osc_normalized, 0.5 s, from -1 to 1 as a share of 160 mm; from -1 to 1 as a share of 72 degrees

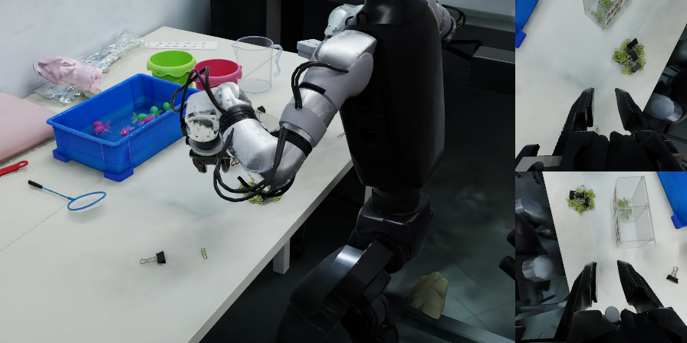R 205 -177 109, 13 60 -79, 97 -25 -3, 30. L 229 155 99, 19 -44 -88, -89 -45 3, 32. Camera -390 1056 759, 43 -74 -52, -86 -51 0

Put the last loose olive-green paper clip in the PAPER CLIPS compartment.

[-0.284, -0.345, -0.485, -0.086, 0.020, 0.035, 0.21, -0.284, 0.590, -0.419, 0.062, 0.032, 0.175, 0.18]
